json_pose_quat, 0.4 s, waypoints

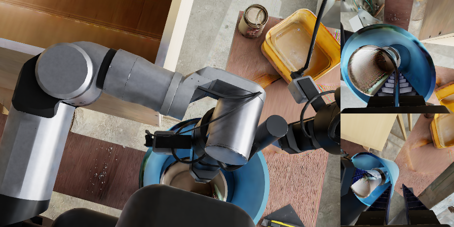R 317 -187 281, 2 36 -93, 53 -80 -29, 31. L 235 -28 228, -16 18 -97, 98 18 -13, 8. Camera 133 2 1083, 22 6 -97, 26 -97 0
{"right": {"position": [0.317, -0.187, 0.281], "rotation": [0.172, -0.946, -0.269, -0.059], "gripper": 0.031}, "left": {"position": [0.235, -0.028, 0.228], "rotation": [0.120, -0.642, -0.757, -0.016], "gripper": 0.008}}

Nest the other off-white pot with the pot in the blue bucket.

{"right": {"rotation": [0.171, -0.946, -0.270, -0.060], "gripper": 0.032}, "left": {"position": [0.235, -0.028, 0.200], "rotation": [0.120, -0.641, -0.758, -0.016], "gripper": 0.000}}
